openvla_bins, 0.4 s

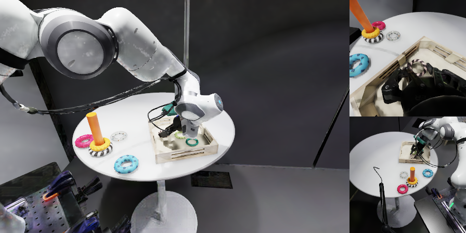R -53 78 866, -63 38 68, 55 -40 73, 60. Camera 530, -1 -87 -49

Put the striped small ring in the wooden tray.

128 128 128 128 128 128 58
